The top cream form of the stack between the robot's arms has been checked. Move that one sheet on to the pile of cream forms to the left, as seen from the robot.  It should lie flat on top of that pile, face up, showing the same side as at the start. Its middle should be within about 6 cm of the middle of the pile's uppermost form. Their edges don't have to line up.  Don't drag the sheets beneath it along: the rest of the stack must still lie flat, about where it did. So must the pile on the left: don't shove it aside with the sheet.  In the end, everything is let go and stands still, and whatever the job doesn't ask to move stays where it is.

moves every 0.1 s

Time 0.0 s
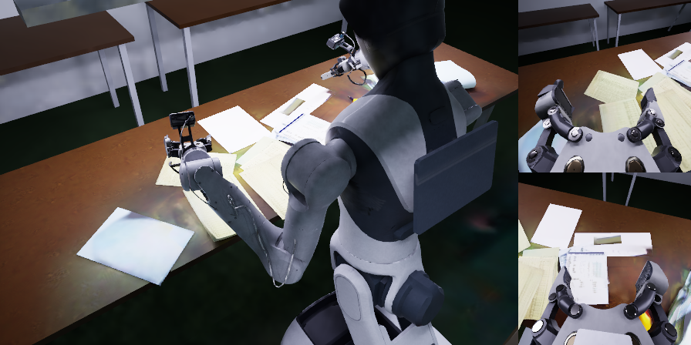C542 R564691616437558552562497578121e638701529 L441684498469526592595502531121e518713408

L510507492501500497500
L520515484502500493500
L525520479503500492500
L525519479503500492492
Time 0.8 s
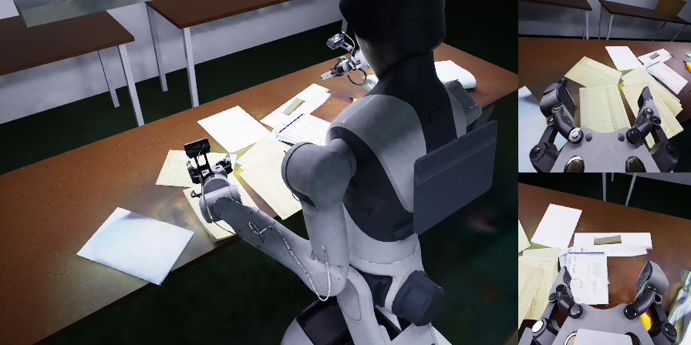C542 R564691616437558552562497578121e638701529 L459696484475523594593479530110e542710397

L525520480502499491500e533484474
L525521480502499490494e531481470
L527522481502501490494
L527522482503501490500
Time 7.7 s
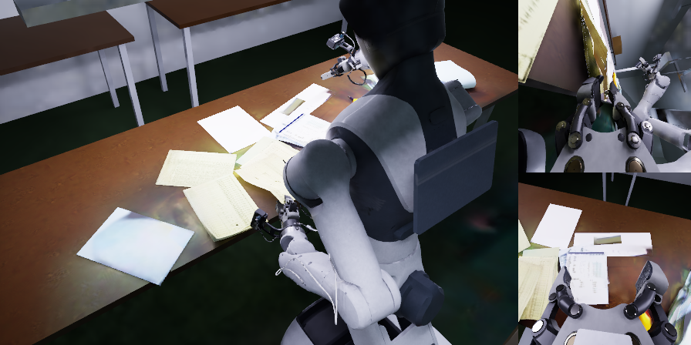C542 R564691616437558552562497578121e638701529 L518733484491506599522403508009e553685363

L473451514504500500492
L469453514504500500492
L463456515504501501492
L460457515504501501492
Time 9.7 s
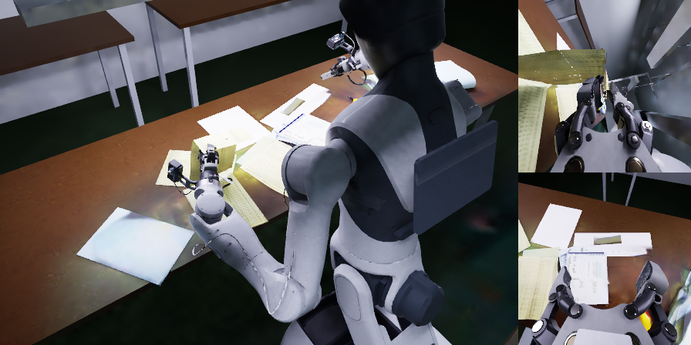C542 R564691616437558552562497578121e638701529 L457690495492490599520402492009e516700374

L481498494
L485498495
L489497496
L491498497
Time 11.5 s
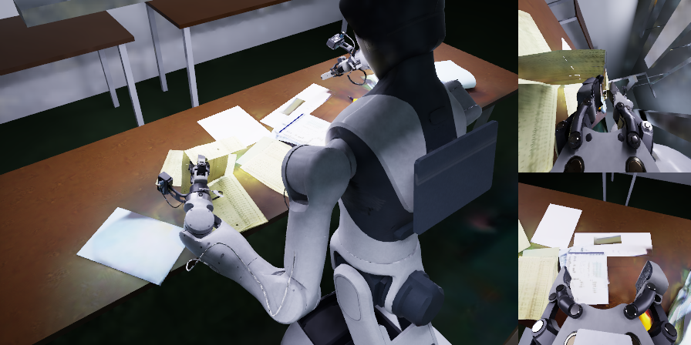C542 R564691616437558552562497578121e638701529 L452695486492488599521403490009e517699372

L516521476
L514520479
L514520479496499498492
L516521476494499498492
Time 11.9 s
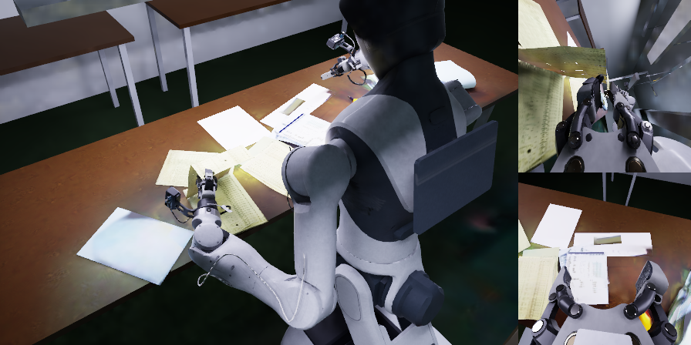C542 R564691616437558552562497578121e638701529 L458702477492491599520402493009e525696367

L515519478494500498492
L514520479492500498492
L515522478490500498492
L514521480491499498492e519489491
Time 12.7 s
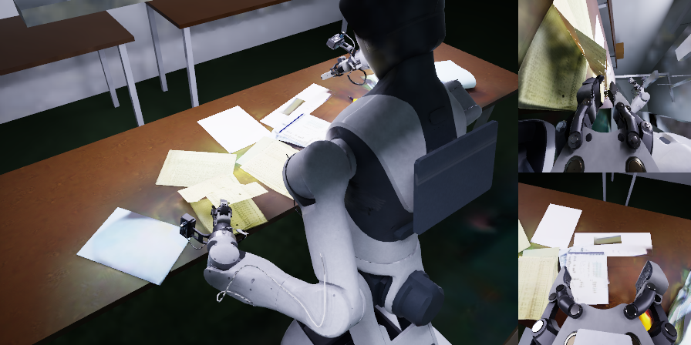C542 R564691616437558552562497578121e638701529 L469720462492515599515402516009e537686359

L509527486492499498492
L509526487493499497492
L505516492496499498492
L503514495
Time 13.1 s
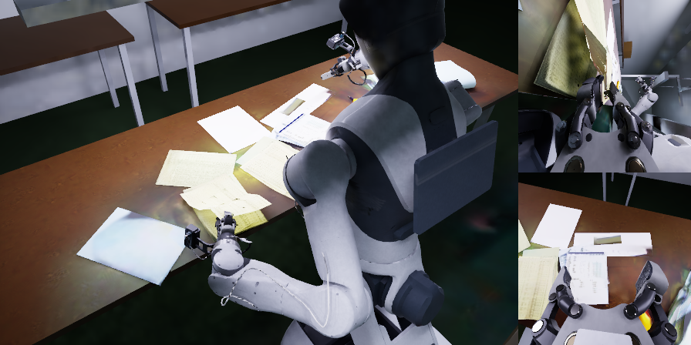C542 R564691616437558552562497578121e638701529 L472728458492523597513404524009e539685358

L503515496
L502515496499500499492
L501512497
L502509499499500500492
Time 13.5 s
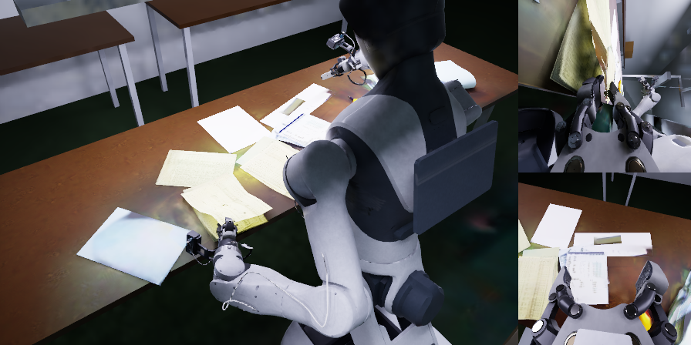C542 R564691616437558552562497578121e638701529 L473733457492524597512404525009e539685358

L502508499
L501507499
L501508498499499499492
L501508498
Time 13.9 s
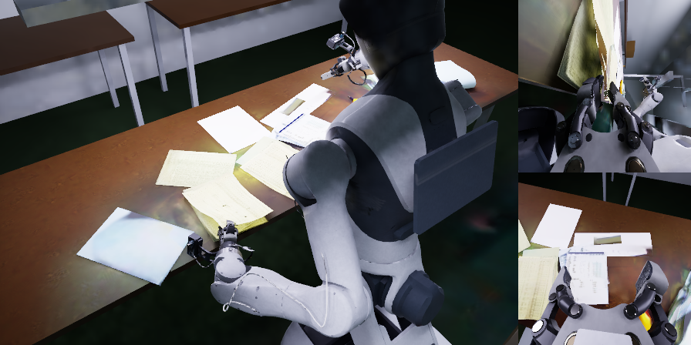C542 R564691616437558552562497578121e638701529 L473736456492525596512404526009e539686359

L501506499
L500502500
hold
hold
hold
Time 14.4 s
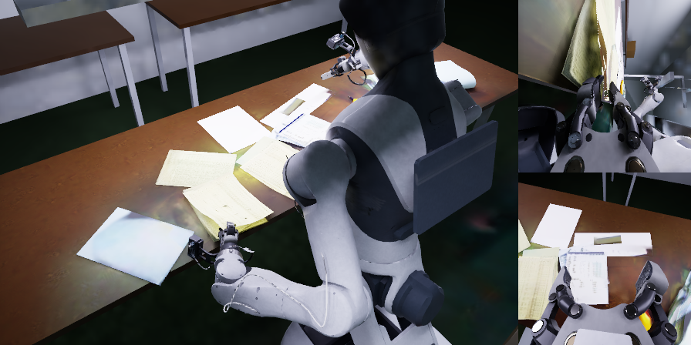C542 R564691616437558552562497578121e638701529 L474737456492526596511404526009e539686359

L499501500492500500514
L500502500485500499512
L501499499483500500525
L501500499482500499517
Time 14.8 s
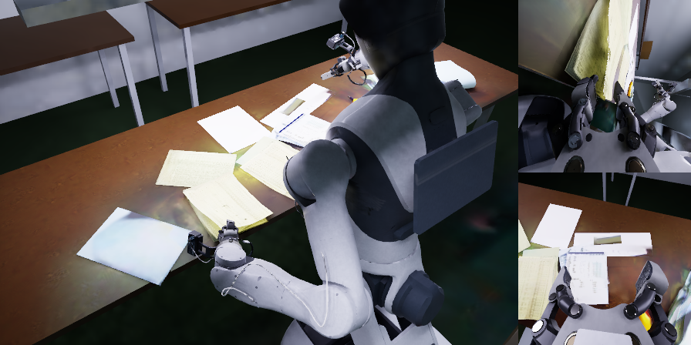C542 R564691616437558552562497578121e638701529 L473739456492545589509412546030e538682356

L501500497482501499519
L500498496482501500510
L501499490482501500506
L502499487483501500500
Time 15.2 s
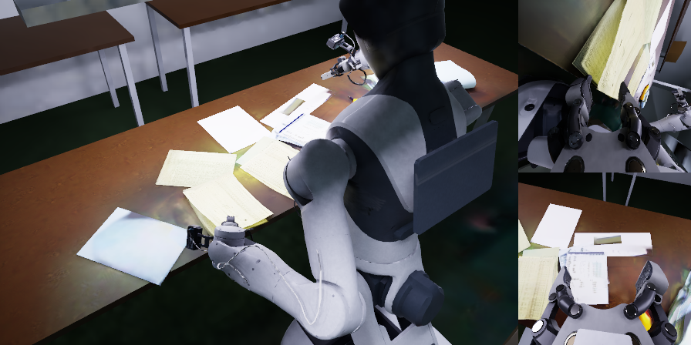C542 R564691616437558552562497578121e638701529 L474739453493567574507426567044e534677352

L502500479490501500500
L503499474497501500500
L503500466499500499508
L503498464499500499508
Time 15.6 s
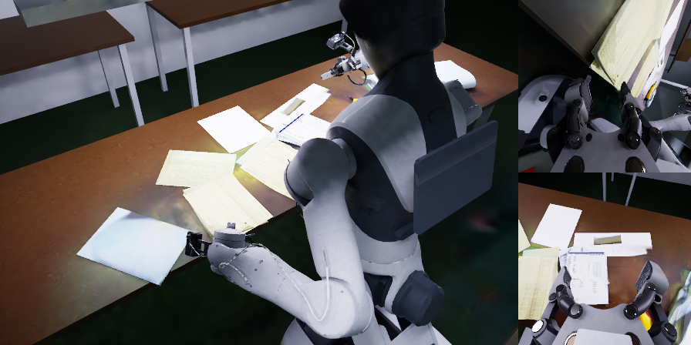C542 R564691616437558552562497578121e638701529 L475738443494570571509430571049e537671349

L501499476499499500505e516492499
L501491480499499500531e516492500
L502482479500500500531
L500474480499500500540
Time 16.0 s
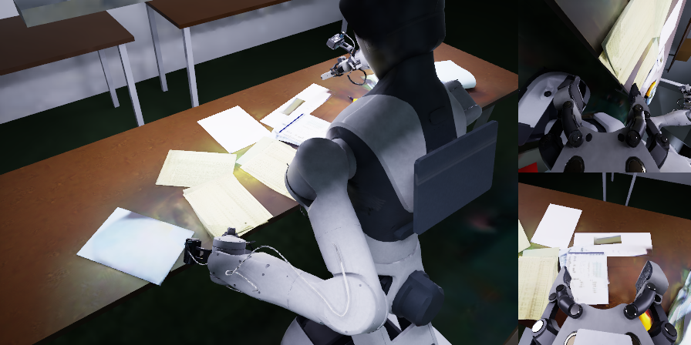C542 R564691616437558552562497578121e638701529 L475733434494571571508430571084e543667349

L500471485499499500540
L500481493499500500531
L501495496499500500514
hold
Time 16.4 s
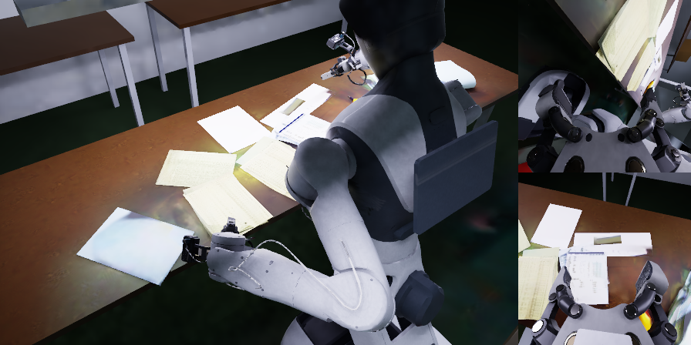C542 R564691616437558552562497578121e638701529 L475727431494571570508430571120e545663348

hold
hold
hold
hold
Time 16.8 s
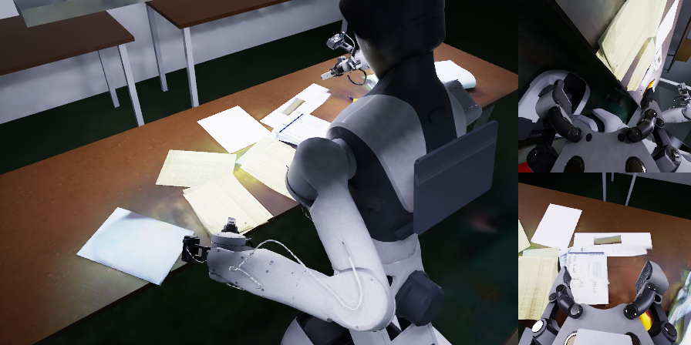C542 R564691616437558552562497578121e638701529 L475727431494571570508430571120e545663348

hold
hold
hold
hold
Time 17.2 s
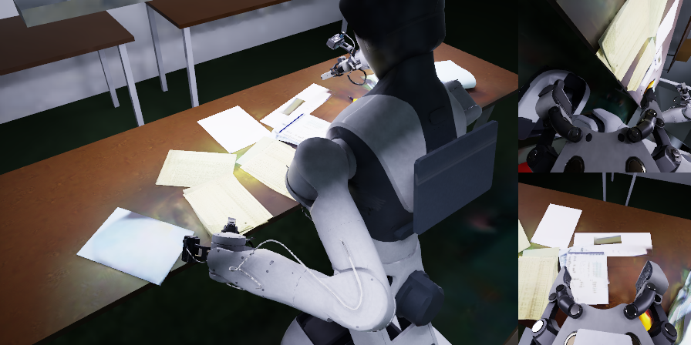C542 R564691616437558552562497578121e638701529 L476727431494571570508430571120e545663348

hold
hold
hold
hold
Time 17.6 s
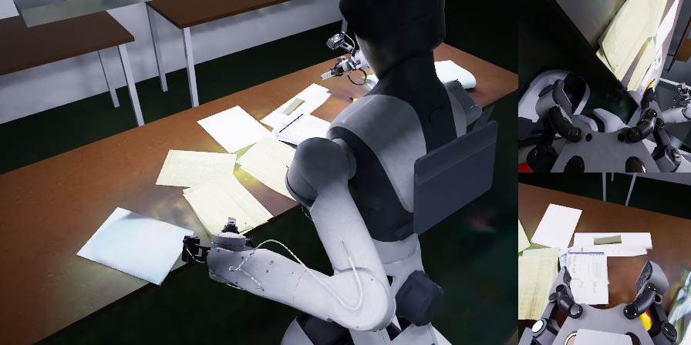C542 R564691616437558552562497578121e638701529 L476727431494571570508431571120e545663348

done
